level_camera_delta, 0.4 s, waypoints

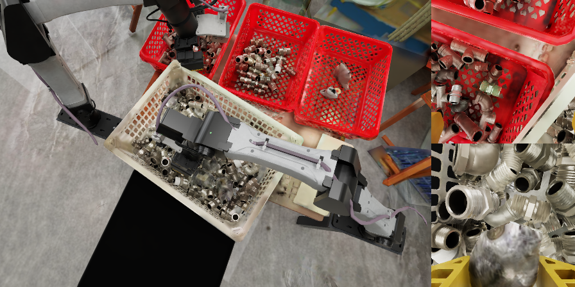R -78 677 149, -34 94 -3, 40 17 90, 42. L -39 588 438, 29 95 8, 0 9 -100, 93. Camera 769, 1 96 27, 100 -1 0

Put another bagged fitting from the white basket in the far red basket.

R498461507506500508458 L500500500500500500501
